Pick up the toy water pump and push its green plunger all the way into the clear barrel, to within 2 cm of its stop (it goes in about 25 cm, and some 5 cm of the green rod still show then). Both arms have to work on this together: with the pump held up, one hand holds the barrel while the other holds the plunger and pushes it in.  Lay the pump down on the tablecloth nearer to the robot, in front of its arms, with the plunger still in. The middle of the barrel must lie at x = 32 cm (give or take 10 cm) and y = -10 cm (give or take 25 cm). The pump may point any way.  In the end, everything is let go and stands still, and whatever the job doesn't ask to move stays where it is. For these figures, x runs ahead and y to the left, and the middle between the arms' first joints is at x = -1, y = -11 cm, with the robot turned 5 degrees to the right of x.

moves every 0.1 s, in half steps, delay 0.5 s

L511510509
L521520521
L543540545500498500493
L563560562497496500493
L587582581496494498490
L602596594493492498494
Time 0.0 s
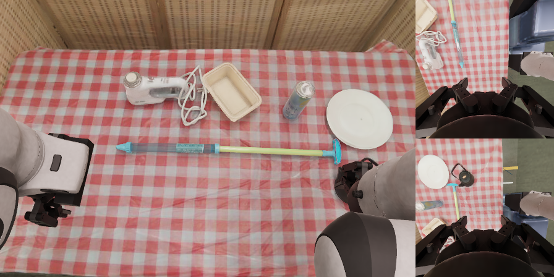C569 R566641271503600502493502400085e555558152 L444640282500600502491502400085e431559162

L610604604493492498490
L612608609493490498494
L612612609493490498491
L609616609493490498495
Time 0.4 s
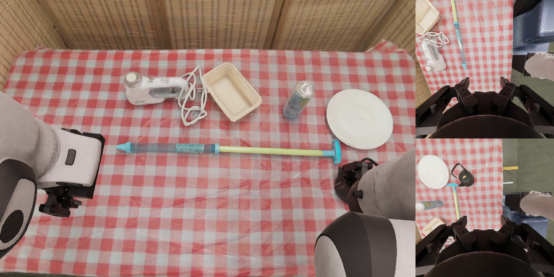C569 R566641271503600502493502400085e555558152 L446643286499600504490504401078e432557166

L605620605493490498491
L600626604494490500500
L593634599494492500500
L589640598496492501500
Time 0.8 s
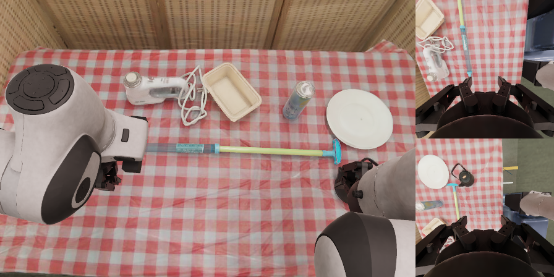C569 R566641271503600502493502400085e555558152 L461657300499600504493504400066e436551189

L576632585496492501500
L565620573498494501500
L548594556
L535568544498496501500
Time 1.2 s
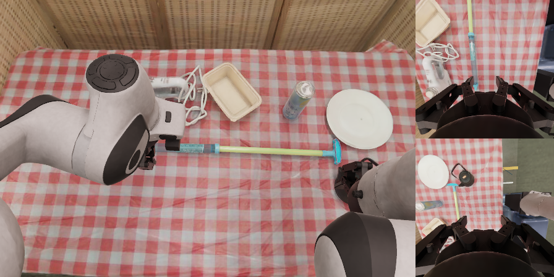C569 R566641271503600502493502400085e555558152 L475673313500600502497502400057e441552214

L520540530
L511520522
L505510515
L502508509
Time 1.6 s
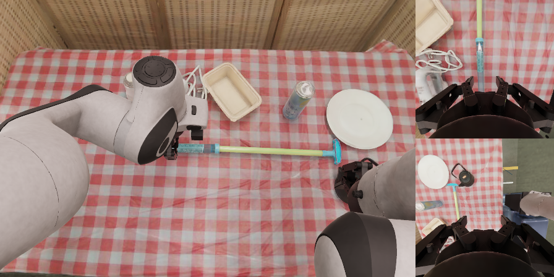C569 R566641271503600502493502400085e555558152 L486690323501600500499500400057e445559235

L501508504
L501508502
L501508502
L498508501
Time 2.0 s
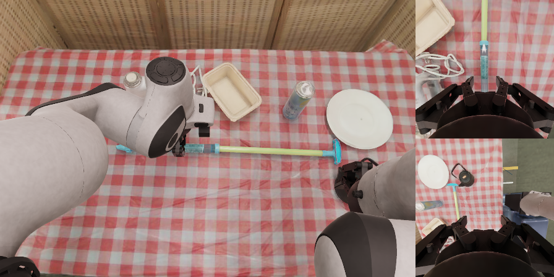C569 R566641271503600502493502400085e555558152 L489696326501600499499499400057e447564242

L500508500
L498506501
L500504503
L500504503
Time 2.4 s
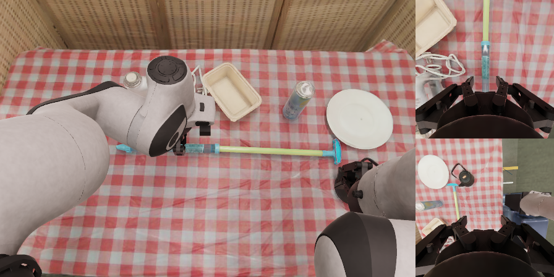C569 R566641271503600502493502400085e555558152 L489696327501600499500499400057e447564242

L501504502
L500506500
L500506500
L500506500
L500506500
L500504500
L500504500
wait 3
L507520499
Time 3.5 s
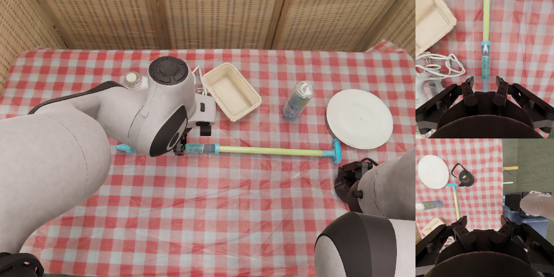C569 R566641271503600502493502400085e555558152 L489697327500600499500499400057e447564243

L517538496
L520564496
L519584497502502499500
L513582500
L505572503
L502546506500500500460
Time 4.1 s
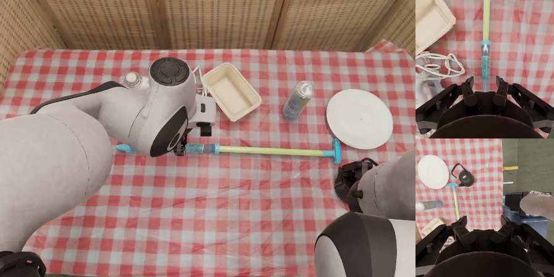C569 R566641271503600502493502400085e555558152 L489697327500600499501499400057e448564243

L502524509502500499460
L502508509502500499460
L502500506502500499460
L501498504503500500464
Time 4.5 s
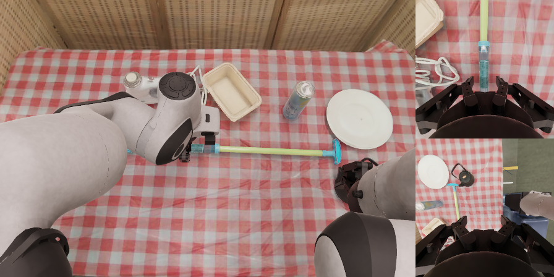C569 R566641271503600502493502400085e555558152 L492708326500600499500499400057e450569248

L500498503502500499473
L498484501502500499475
L496470501502500499475
L490440501502500499475
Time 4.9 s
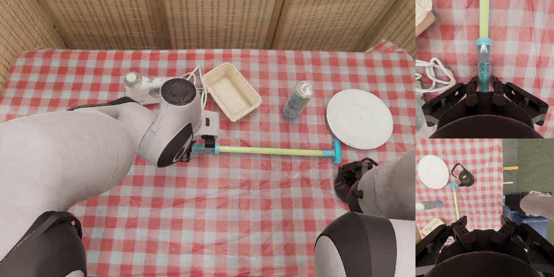C569 R566641271503600502493502400085e555558152 L492713326500600499500499400031e451572252

L483410499
R507510502500500503500 L472370489
R512518505500500506500 L465340477
R526538509500498513493 L460342434
R536556514500498518493 L456356390
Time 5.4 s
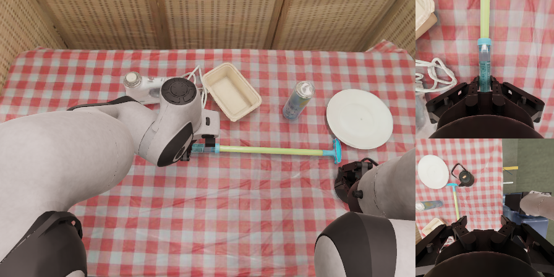C569 R566641271503600502493502400085e555558152 L492713327500600499500499400025e451572252

R552586521501496528488 L457402342496504498490
R563608528500496537493 L458442312494506500490
R571624531501496541490 L458470297494506500490
R578630533500496543495 L456484295496506498490
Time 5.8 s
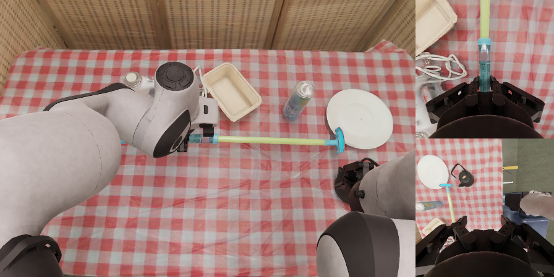C569 R567641271502600502492502400084e556558152 L490698330499600502501502400025e449566244

R569616531499496535500 L460486318
R556598531499496530500 L463484342502504496490
R539570533500496521500 L470484381505504496490
R527548532500496516500 L474486411506504495490
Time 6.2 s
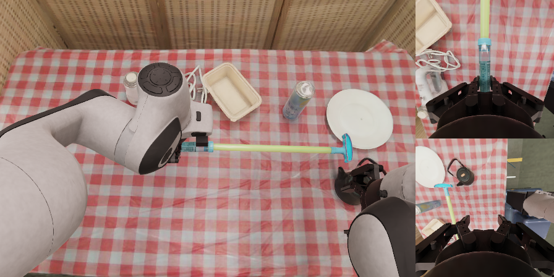C569 R574651273489599502493502400070e559555159 L486685314499600501501501400025e445556226

R515528527501496507500 L482488445506504495490
R508516522 L487492464503504495490
R501510517 L492494478503504495490
R499506514 L496494483502504496490
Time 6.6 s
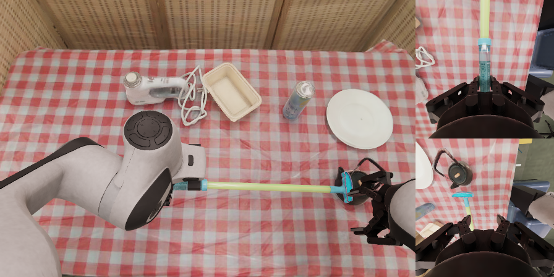C569 R584666275471596502493500400066e565551174 L482685291498600497501497400025e442551209

R500506513 L497496484502504496490
R502506511 L497496484502504496490
R501506510 L497496484502504496490
R501506510 L497496484502504496490
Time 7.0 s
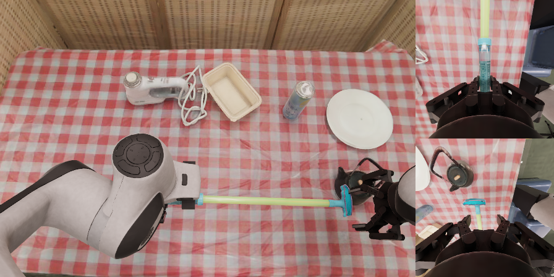C569 R587670277467594500494498400066e566551182 L480684284498600499501499400025e440550200

R501508510 L497496484502504496490
R501508510 L495496485
R501508510 L494496490
R501508510 L493496495
R501508510 L496498501
R502506509 L498500504
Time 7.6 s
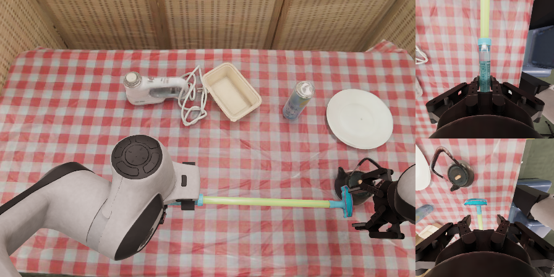C569 R587670277467594500495499400066e567551182 L480683284498600499500499400025e440550200

R501506507 L500502506
R501502504 L501502504
L501504504
L503504503
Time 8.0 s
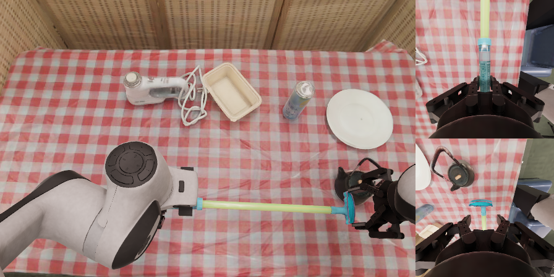C569 R587670278467594501495499400066e567551183 L480683281500600500499500400025e439550196

L503504503
L503502503
L503502503
L501502504
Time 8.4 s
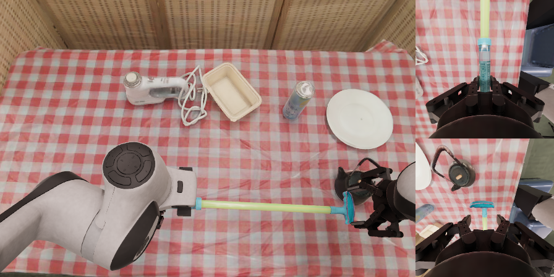C569 R587671278466594501495500400066e567550184 L479683281500600500499500400025e439550196

L501502504
L501502504
L503502503
R483526499500500500488 L503502503
R467552499500498500488 L503502503
R456572495500498500491 L503502503
R450582490 L503502503
R461566488497498500460 L503502503
R472546489499498498460 L503502503
R486524493500498500460 L503502503
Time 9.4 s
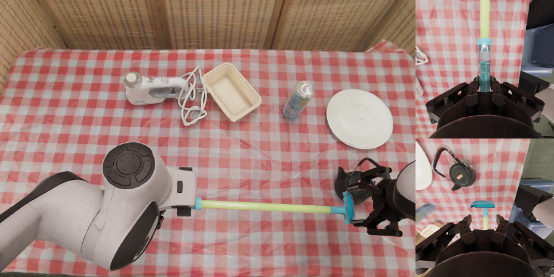C569 R587671279466594502495500400063e567550184 L479683281500600500499500400025e439550196

R492510494500498500460 L503502503
R495504494500500500463 L503502503
R495502494502500499472 L503502503
R478502495502500499480 L503504503
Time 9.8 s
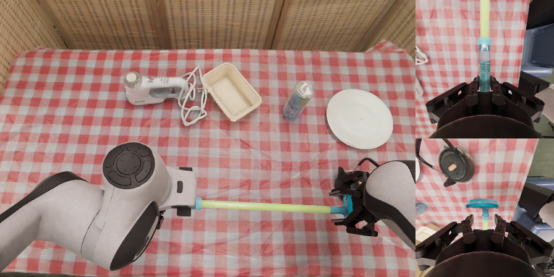C569 R580682279466594501496500400050e567550190 L479683281500600500499500400025e439550196

R461502494502500499483 L504504502
R422502495500500500483 L503504500
R389502493500500500483 L504502502
R352500493 L506502500
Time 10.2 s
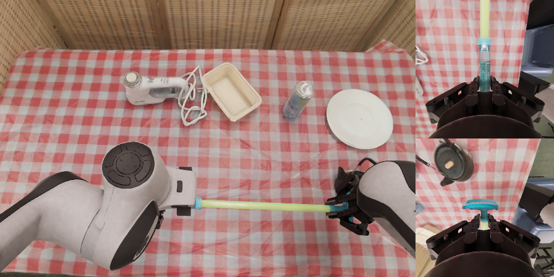C569 R580684279466594501497499400018e567551192 L479683282500600500499500400025e439550196

R328496489 L508500501
R317494486 L510498499
R314492483 L511496501
R317494483 L513496500
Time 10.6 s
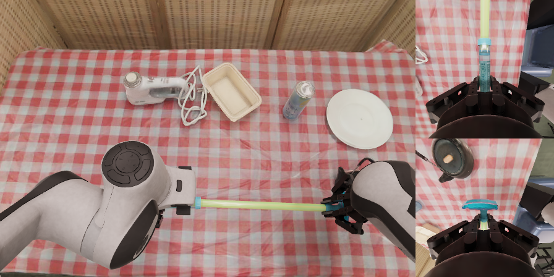C569 R575684280465594500497499400017e566550192 L479683282500600500500500400025e439550196

R323494483 L513496500
R341496483 L511496501
R358498485 L510496499
R390500486 L507498499
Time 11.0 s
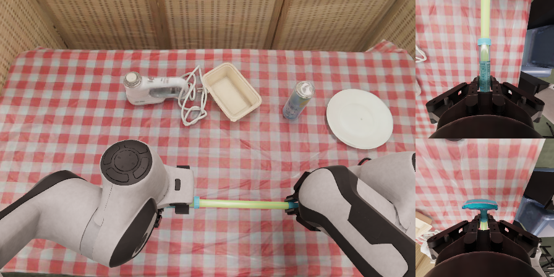C569 R552685281465594500498499400017e563550192 L478683282500600499500499400025e439550197

R413500488 L506498500
R438502490 L506498500
R453502491 L504498502
R464500489 L507496502
